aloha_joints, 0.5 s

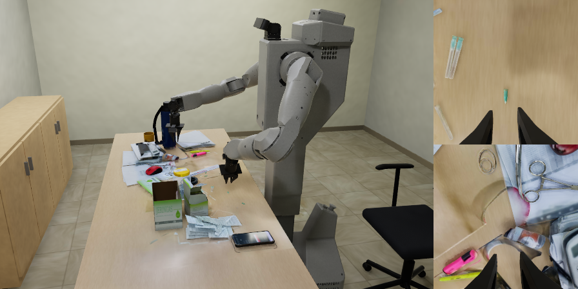R joints -35 -55 49 92 24 -36 81, 552 -351 159, 0 0 -100, 99 -16 0, 22. L joints 47 55 -98 -120 33 44 11, 301 64 73, 3 -39 -92, -100 -8 0, 23. Camera 574 1788 904, -12 -93 -34, -99 12 0
[0.819, 0.967, -1.719, -2.090, 0.570, 0.762, 0.189, 0.26, -0.604, -0.960, 0.856, 1.608, 0.421, -0.623, 1.421, 0.24]

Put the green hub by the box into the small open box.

[0.718, 0.940, -1.650, -2.024, 0.485, 0.731, 0.221, 0.26, -0.604, -0.960, 0.856, 1.608, 0.421, -0.623, 1.421, 0.25]
